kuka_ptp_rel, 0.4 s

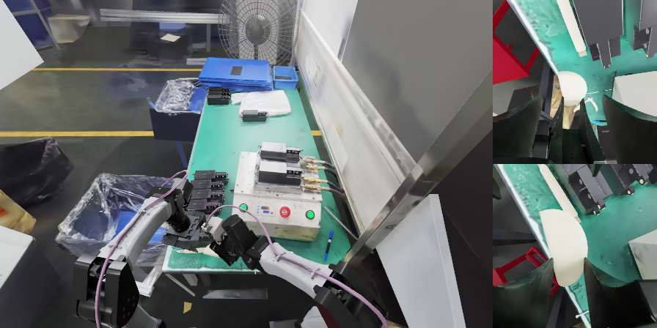R joints 42 81 44 -8 -12 -11, 246 29 87, 38 62 -69, 84 -53 -1, 37. L joints -14 95 79 -73 4 -84, 276 111 132, 0 -7 -100, 94 -34 3, 78. Camera -70 -49 863, 69 -3 -73, -6 -100 -2

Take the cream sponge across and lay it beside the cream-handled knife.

R: PTP_REL {A1 -0.01, A2 -0.13, A3 -0.11, A4 0.27, A5 0.06, A6 0.21}
R: GRIP(0.0)
L: PTP_REL {A1 0.00, A2 0.06, A3 -0.72, A4 0.36, A5 0.01, A6 0.22}
L: GRIP(78.5)
